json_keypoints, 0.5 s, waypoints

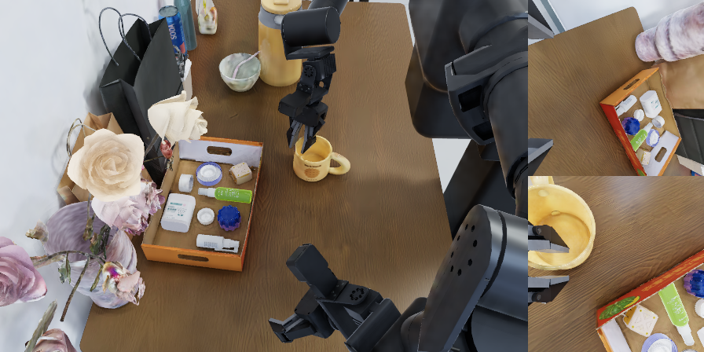R 248 -96 67, 17 30 -94, 87 -50 0, 28. L 263 359 151, 58 -40 -71, -57 -82 0, 106. Camera 275 698 950, 5 -61 -79, -100 -7 -1
{"right": {"points": [228.2, -131.4, 179.7, 227.3, -83.5, 67.0, 269.2, -107.6, 66.8]}, "left": {"points": [193.4, 406.8, 235.6, 227.2, 306.8, 150.7, 298.8, 410.3, 150.6]}}

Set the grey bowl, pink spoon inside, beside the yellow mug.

{"right": {"points": [230.5, -132.2, 179.9, 230.3, -83.9, 67.2, 273.2, -109.0, 67.4]}, "left": {"points": [193.5, 406.9, 235.6, 227.5, 307.0, 150.7, 298.8, 410.3, 150.6]}}
